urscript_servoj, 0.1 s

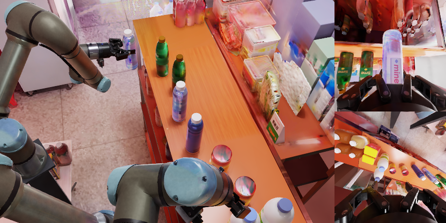R joints 45 -126 110 -96 -70 -40, 381 -365 805, 49 2 -87, 0 100 2, 88. L joints 109 -38 109 -236 -124 9, 663 522 477, 94 -25 -22, 25 97 -1, 59. Camera 79 -512 1539, 37 47 -80, 79 -62 0
servoj([0.7880, -2.1976, 1.9267, -1.6777, -1.2147, -0.7030]) # right
rq_move(0) # right
servoj([1.9070, -0.6596, 1.9102, -4.1276, -2.1591, 0.1575]) # left
rq_move(85) # left

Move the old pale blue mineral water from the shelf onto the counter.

servoj([1.8820, -0.7546, 1.9239, -4.0590, -2.0968, 0.1401]) # left
rq_move(201) # left
